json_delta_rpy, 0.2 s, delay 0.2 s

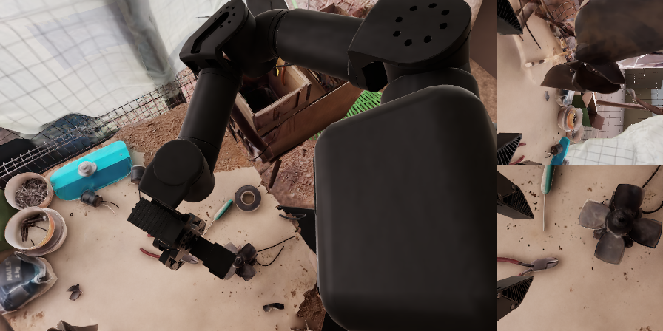R 332 -7 66, -1 1 -100, 39 92 1, 71. L 267 220 187, 96 -14 -25, -14 -99 1, 108. Camera 182 52 816, 5 -35 -94, -99 -13 0

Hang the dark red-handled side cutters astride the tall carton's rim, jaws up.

{"right": {"position": {"x": -0.6, "y": 6.3, "z": -4.8}, "rotation": {"roll": -0.3, "pitch": -1.1, "yaw": 2.4}, "grip": 0.67}}
